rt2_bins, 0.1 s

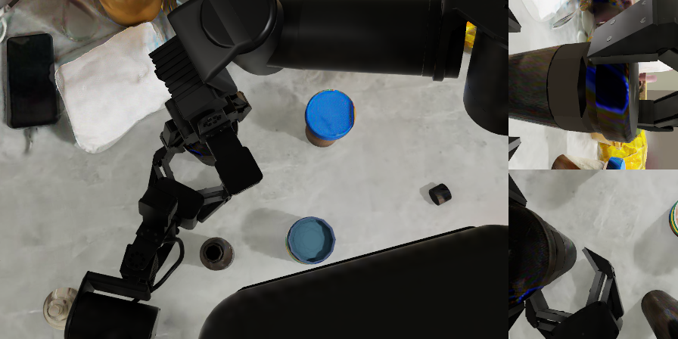R 370 61 118, 0 0 -100, -26 96 0, 88. L 355 76 30, 74 -62 -26, -64 -77 0, 95. Camera 161 42 899, 17 -4 -98, -24 -97 0

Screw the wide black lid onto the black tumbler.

0 128 128 127 128 128 128 142 129 127 128 128 128 128 29
